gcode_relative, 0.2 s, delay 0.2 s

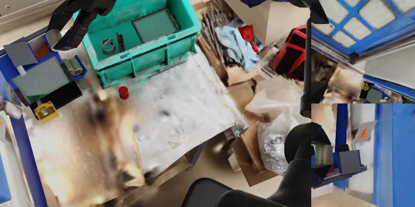R 579 -260 293, 42 62 -66, 81 -59 -5, 39. L 265 227 540, 56 -11 -82, -18 -98 1, 108. Camera 178 19 1032, 16 -31 -94, -88 -47 0

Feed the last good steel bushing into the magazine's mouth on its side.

T1 G91 G1 X11.0 Y4.7 Z2.0 A-0.5 B-0.4 C2.4 S0.0
